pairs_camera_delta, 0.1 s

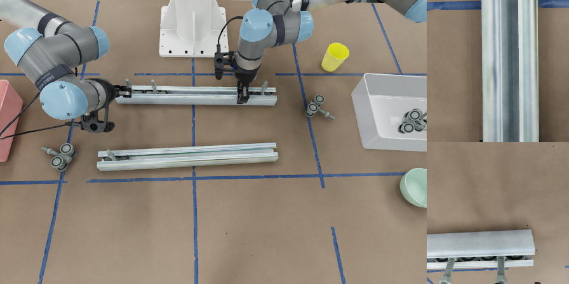R -294 -164 841, 2 -27 96, -100 -8 0, 39. L 91 -163 953, -5 42 91, -2 -91 42, 54. Camera 814, 5 -42 -91

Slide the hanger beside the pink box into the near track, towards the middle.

R: position x=-65 y=+30 z=-43 rotation rx=-15.5 ry=+4.8 rz=-17.5 grip=+1 | L: position x=+0 y=+0 z=+0 grip=-40
